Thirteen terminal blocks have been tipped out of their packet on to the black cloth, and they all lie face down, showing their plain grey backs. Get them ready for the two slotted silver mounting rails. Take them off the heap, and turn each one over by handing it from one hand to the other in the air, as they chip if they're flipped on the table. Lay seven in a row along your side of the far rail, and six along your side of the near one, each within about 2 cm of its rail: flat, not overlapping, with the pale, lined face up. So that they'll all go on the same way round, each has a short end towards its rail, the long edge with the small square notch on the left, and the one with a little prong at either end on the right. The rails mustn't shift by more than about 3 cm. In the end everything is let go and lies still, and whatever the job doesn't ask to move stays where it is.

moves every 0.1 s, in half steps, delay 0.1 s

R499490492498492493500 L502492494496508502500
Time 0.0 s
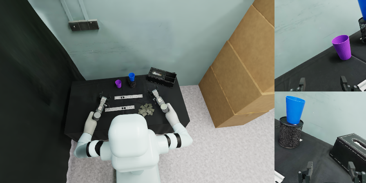C558 R532808448462510592587470540070e586783314 L416813436520514597591534476071e392780298

R499482483496486483500 L502486489490516505500
R501476477494480476500 L499480486489518506500
R498478475493474472500 L499476486489516506500
R500478473494472471482 L500476484488518505490
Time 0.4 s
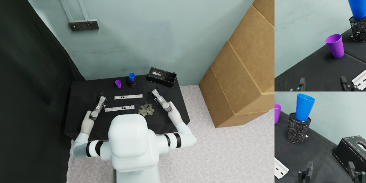C558 R531806444453519586578462551070e592779314 L417811434529522593587534465071e387776297

R498476475495474469482 L500478484490518505490
R497482473494474471487 L500480484490518505492
R495482472494474471500 L505482483489518506500
R495486472494474471500 L502480483489518506500
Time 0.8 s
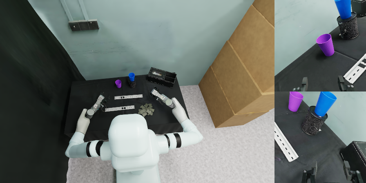C558 R530803438443535575557451566053e600770316 L418808430540531586580533451061e381771297

R493486472494474471500 L505482483489518506500
R493488472494474471500 L503486481489518506500
R493488472495474472500 L506484481489518504500
R493492472495474472500 L503486481488518505500
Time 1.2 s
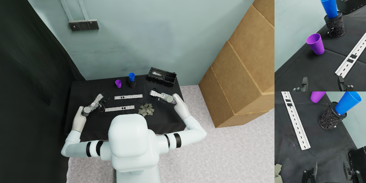C558 R528801431439551561532446578053e604762320 L419806426550539577572531438061e377765298

R491494471494474471500 L505486483489518506500
R490494472494474471500 L505486483490518505500
R488492474495472472500 L504488480490518505500
R490496472495472472500 L503490481488516505500
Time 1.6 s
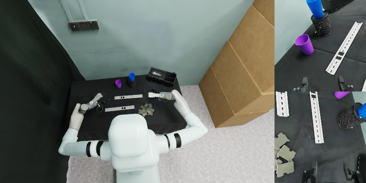C558 R527802425441566546505446584053e605758324 L421804421559547566562528426061e374761300

R488496474495474472500 L503490481488516505500
R486498474494474471500 L503488481489518506500
R486500474494474473500 L503490481489518506500
R484500475494474473500 L503490481489518506500
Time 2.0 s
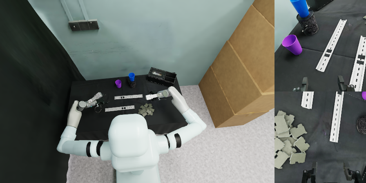C558 R525803418449580531478453585053e603755331 L423802417565555553550522417061e372758303

R487504475494474471500 L503492481488516505500
R484504475494472473500 L505492483489516504500
R486506474494472473500e483466546 L505492483490518505500
R487508475494474471500e482458548 L506492481489518506500
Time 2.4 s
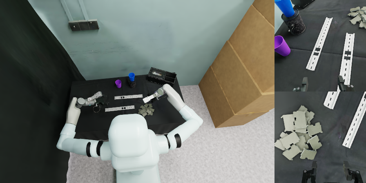C558 R523805412461590518454464581053e599753339 L424801412569561540538516409061e372756307

R490506478494474471500 L507490483489518506500
R489508479494472471500 L507490483489518504500
R487512478494472471500 L507492483489518504500e497474527
R497504492497484482500 L502496491495510503500e493472517
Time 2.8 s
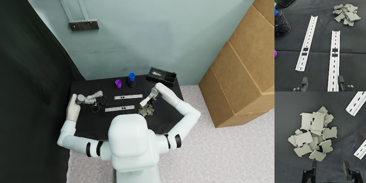C558 R520808406478597507433480572053e594746348 L426800407571566525525509404061e372754312

R498502496498486485500 L499496492496508504500
R499510489496484483500e478452531 L501496487493510505500
R495510488497484482500 L505496488492510503500
R499502499499492489500 L503496497496506502500e495476514
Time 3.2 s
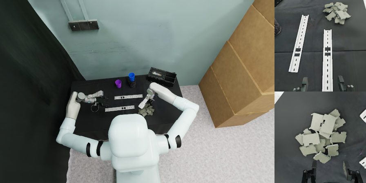C558 R520810403489599502424491564053e590737354 L427799405571569516518505402061e372750315

R499506499499494492500e483470517 L501498496496506502500e492472512
R500510497498492490500e483466517 L497498492496506504500
R500510497499490489500 L501496490496508502500
R497510497498492490500 L502498489495508503500
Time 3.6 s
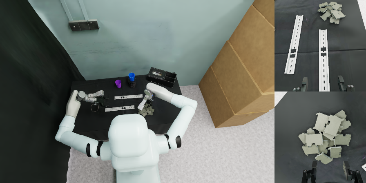C558 R519812402496600501420497559053e587731358 L428799403571570511513502401061e372746318

R500508497498494493500 L501500496496506502500e497478513
Re491474508 Le495478509
Re496474504 L493500502
R504496504 L496498502
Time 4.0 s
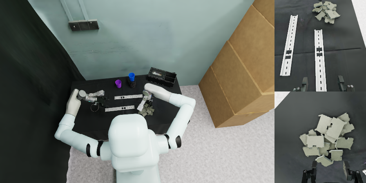C558 R519813401500600499417500556053e584729359 L428799402571571506509499400061e371744320

hold
hold
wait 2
R490504491503508500500
R479508481507514498500
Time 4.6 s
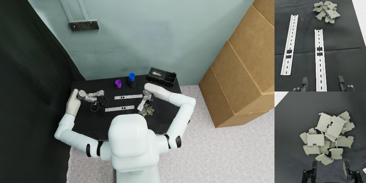C558 R519813402500600500418500558053e584728360 L428799402570571506509500400061e371744320

R473510473508516499500
R470512471508516499500e486472509
R473512473507514498494e481464513
R479504479510514495494
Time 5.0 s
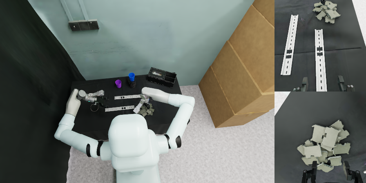C558 R514815397501600506427497568052e582727361 L428798402570571506509500400061e371744320

R476504479510516498500
R477506477508514499500
R486506485504506498500e482480508
R488506489504506498500e481474510
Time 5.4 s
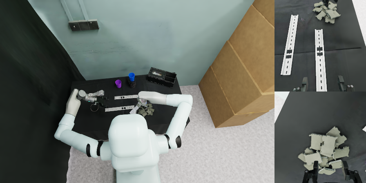C558 R510816393503599511434494575047e579724362 L428799402570571506509500400061e371744320

R491500495507510498500
R488502489506510500500
R491502492
R490504491503506500500e485490505
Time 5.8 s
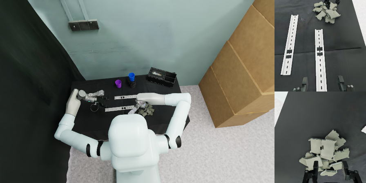C558 R508817392505599515439491579047e576722364 L428799402570571506509500400061e371744320

R490504491506510500500e482490508
R491502492505508497500
R494500495
R497500497
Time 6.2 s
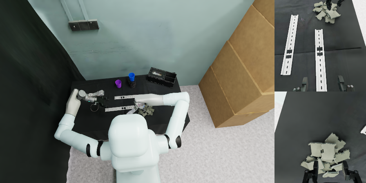C558 R506817390507598517444490582047e574721365 L428799402570571506509500400061e371744320

hold
hold
R500520503
R502542507
R506552508
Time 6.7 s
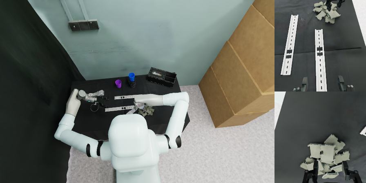C558 R506819391507598518444489582047e573722365 L428799402570571506509500400061e371743320

R505548507499502499500 Le495480503
R503536505 Le495476503
R503528503
R503520503
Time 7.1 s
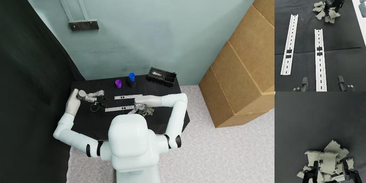C558 R507827392507598517445490583047e572727366 L428798402570571507509500400061e371741320

R501516501
R500512503
R500508503 Le495476503
R500504503500500500476 Le495478503
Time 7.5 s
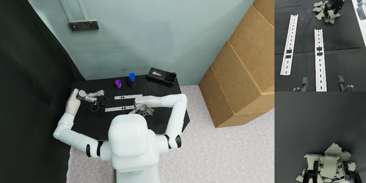C558 R507830392507598517445490583047e572728366 L428799402571570506509499400061e371741320

R500502500501500501476 L496500502
R500502500501500501484
R500502500500500500488 L503502497
R500502500500500500488
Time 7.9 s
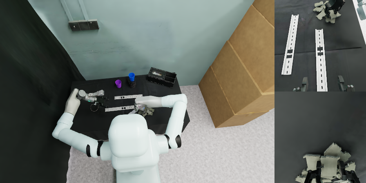C558 R507830392507598517445489583036e572729366 L428798402570571507509500400061e370739321

R500500500500500500488
R499484499 L515492495499498489500
R499468499 L531486490499496477500
R494452500502494510490 L534488482498496475500
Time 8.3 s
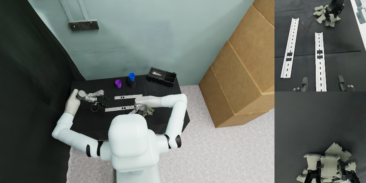C558 R507829392507598517445490583036e573728365 L430797402574567507510499401061e370739320

R493448502504490520490 L534488482497496473500
R496446502507488528490 L536486484495496472500
R496444502508486534490 L536488484497496470500
R496444502508484534490 L537488482498496472500e497504492
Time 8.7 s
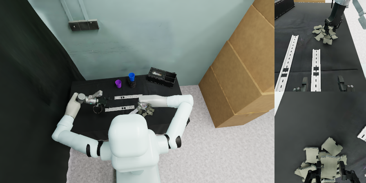C558 R506820391491598519440479577036e583725360 L437793399586550509513495401061e369741317

R495446503508486534490 L537488482495496472500e498502493
R493446502508486534490 L534488482495498472500
R495446503508484534490 L536488484497496473500
R496446504508484534490 L539490483495496472500
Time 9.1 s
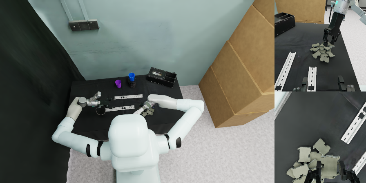C558 R503809391465591521438461569036e597724350 L445790396594532510514491401061e369743315

R496446504508486534490 L539486483497496470500
R495446503508486534490 L539488483497496470500
R493448502508486534490 L539486483495496472500
R493450505506486532490 L539486483495498472500
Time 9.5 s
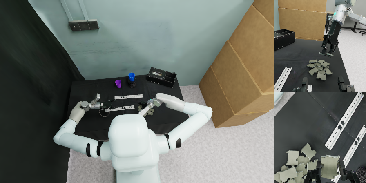C558 R501799390442579519442443559036e606725339 L452786393598512513515486402061e370748314

R495452506508486531490 L540484485497498470500
R493450505506486532490 L540486485497496470500
R492452503506486532490 L540486485497496470500
R492452506506486532490 L539484486497496470500
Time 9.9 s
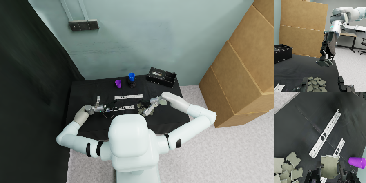C558 R499788390423562514451428549036e610726333 L460782391598491516514481403061e373753313

R490452505506484532490 L539482486497496470500
R489454504506486532490 L540482488497496470500
R486456504508486531490e495520506 L540484488495498469500
R483456501506484532490 L539482489495498469500
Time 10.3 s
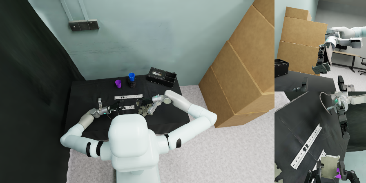C558 R496778390409541507465416541036e610727333 L467778389594471519513477403061e376760313

R482458503506484532490 L536484492495496472500
R487478502504490520490 L524490494499498483500
R487482502502494515490 L520492496499498486500
R483478501504492517490 L517488499498498485500
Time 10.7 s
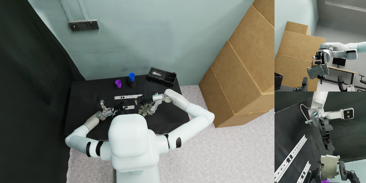C558 R493771390403523499478409535036e608731336 L473775388588457521510474404061e381766313

R483478501504492517490 L521492497496498483500
R486482501502492513490 L515494498498498487500
R487490499502494510490 L514494499499498489500
R486492501504496511490 L511492502499498489500
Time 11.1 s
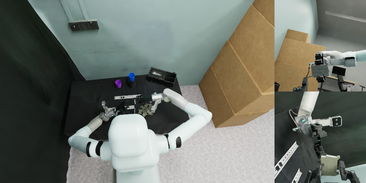C558 R490767390401513494486406532036e606733339 L476773387583449523509472405061e385770313

R486494498502494510490 L513492501498498487500
R484494500502494510490 L513494501498498487500
R486494501502496510490 L511496499498500490500
R494496500 L506498500
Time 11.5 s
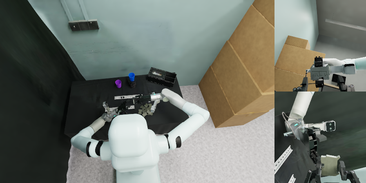C558 R488766390401506491491405530036e604735341 L479771388578442524508470405061e388773314

R499498501
hold
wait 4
L507498507
L515496510499500501500
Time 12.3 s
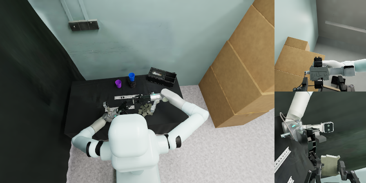C558 R487766390401505490493405530036e603736342 L479771388577441525507470405061e389773314

L523490513497500503500
L523486510
L523484507
L517488505
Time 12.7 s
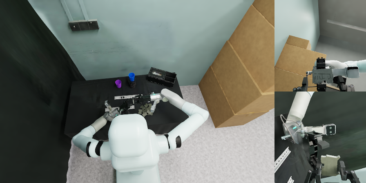C558 R487766390401505490493405530036e603736342 L483769390578443526508468406061e390773316

L516488503
L517486505
L516486503
L514488502
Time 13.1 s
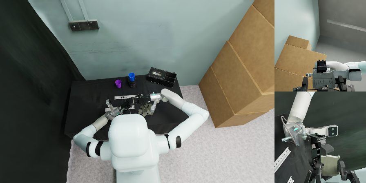C558 R487766390401505490493405530036e603736342 L486767391578443526508468406061e391773317

L510494501
L506494500
L503496500499500501477
L503498500499500501477
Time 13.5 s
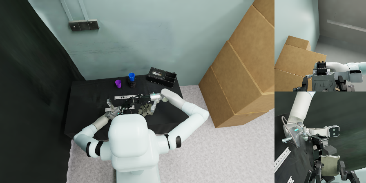C558 R487766390401505490493405530036e603736342 L487766392578443526508468406057e391773318

L501498499500500500484
L500500500500500500491
L500500500500500500491
L500500500500500500491
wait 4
R500500497500500500514
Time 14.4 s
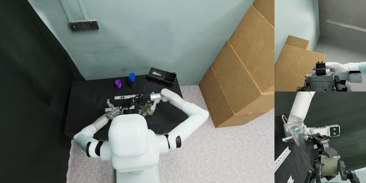C558 R487766390401505490493405530036e603736342 L487766392578443526508468406047e391773318

R499500499500500500512
R500500500500500500509
R502502504
R502502504
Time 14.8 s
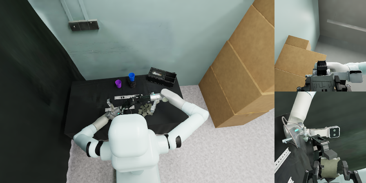C558 R487766389401505490493405530046e603736342 L487766392578443526508468406047e391773318

hold
hold
R514508502502500489500 L490508505501502511490
R529516504504500477500 L481518510503504521490
R533528505508500470500 L482536527503504530490
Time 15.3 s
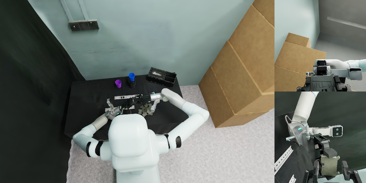C558 R489767390401510490487405529046e604735341 L486767392581447525508468406047e390772318

R530538502508500467500 L494552537504506535490
R521544500508500464500 L506558545504506535490
R518546500509500465500 L511556547504504535490
R513548498509500465500 L517556544504506535490
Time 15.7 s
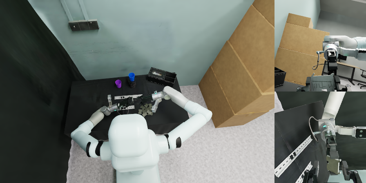C558 R494776391406534491465410524046e606730340 L486778399592468521512473405047e388767324

R511552499508500464500 L517554544504506535490
R508550497508500464500 L521552545504506535490
R505548497508500464500 L523552544504506535490
R505550497508498464500 L523552544504506535490
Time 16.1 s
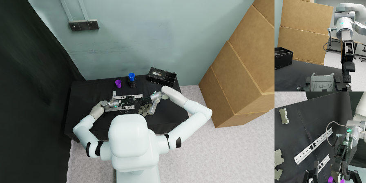C558 R497787391418558495443420520046e605727341 L490790407598492516514478403047e392763332

R505550497508498464500 L523554544504506535490
R504552496508498464500 L525552541504506535490
R502552494506498466500 L525548538504506535490
R501552496506498466500e474504530 L523542534504508535490
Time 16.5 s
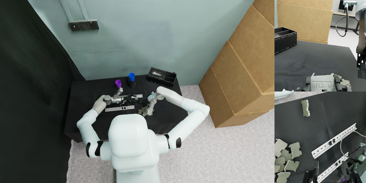C558 R498797391436577499424437516046e601725346 L494802415598517512515484402047e399759342

R503552497508498464500e468506533 L520540531504508535490
R500548494508498464500 L519536527504506535490
R500546494506498466500 L519534524504506535490
R500542494506498466500 L517528520505508537490
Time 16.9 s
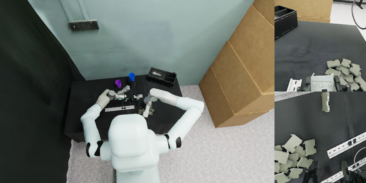C558 R499807392457590503411457513046e594725352 L497811421591541508514489402047e407754349

R501540499508498464500 L515526519505508537490
R501534499508498464500 L514522518504506535490e541478523
R501528499508498467500 L512520513503506532490
R500518500506498478500 L512508508501504517490
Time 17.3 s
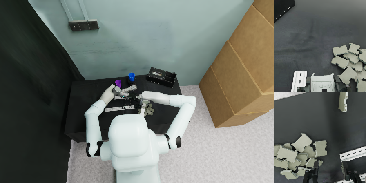C558 R500815391481598508403480512046e584724360 L499818425577564506511495401047e414749355

R501516501504498480500 L509508505501504517490
R506516502504500477500 L503514505503504521490
R500516500504500477500 L509510505504506522490
R500510500502500486500e457470515 L506506502501504514490
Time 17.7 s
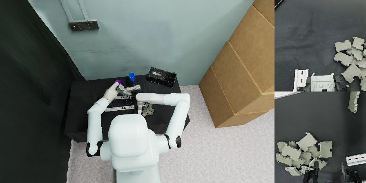C558 R500818392496599512401495511046e575723364 L501820426568574505509498400047e420746357

R501510501503498487500e456464514 L504506501499502513490
R509510508506498481500 L501512501501502517490
R506512502504500480500 L507512501502504515490
R501508501502500489500 L507506501501502508490
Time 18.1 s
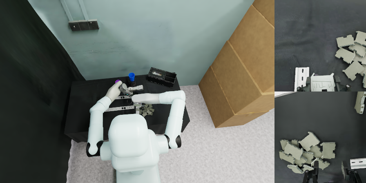C558 R500820392507599514401505511046e566719367 L501822426559580504507500400047e425744359

R501504499e485486502
R504504498e494486500
R504500501
hold
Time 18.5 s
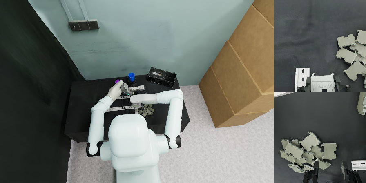C558 R500821392510598514401508511046e563718368 L502823427557582504507500400047e427743359

hold
L505512497
L511526496
L517540493500502500490
Re487472499 L518544492
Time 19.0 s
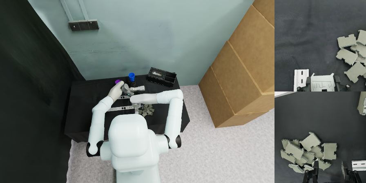C558 R500821392510598514401509511046e562718368 L503825427557582504507500400047e429744359

Re484468500 L511538494
R500496506 L504530496
L500522497
L500518497
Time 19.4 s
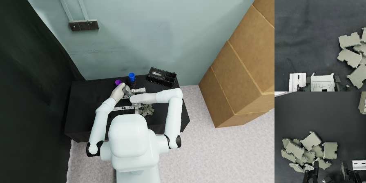C558 R501821392510598515401509510046e561714368 L505832426557582504506500400047e434748358

Re487476499 L501512499
Re486474498 L501508499
R502498504 L503504497500500500514
L500504497500500500507
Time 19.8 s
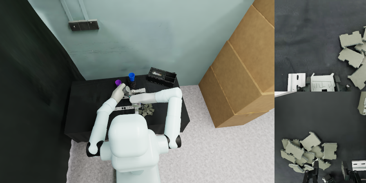C558 R501821392510598515401509510046e559712368 L505833426557582504506500400048e436749358

hold
hold
hold
hold
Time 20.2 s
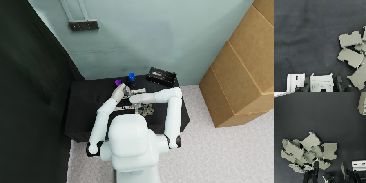C558 R501821392510598514401509510046e559712368 L505834426557582504506500400054e435749358

R505500497499510504500 L496486499
R511500494499520507500 L491470498
R515500492498524509500 L473450495500500497500
R511500491498522509500 L460442491502500494500
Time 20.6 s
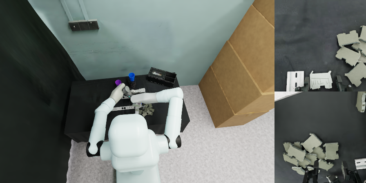C558 R502821392509599514402506520046e562712367 L503831425557582503506499400054e430747358

R511502491499520507500 L444448488502500494506
R508502491499516507500 L439454484501500496506
R508502491498514506500 L439458484501498496505
R508500491498514506500 L439460484e425492476
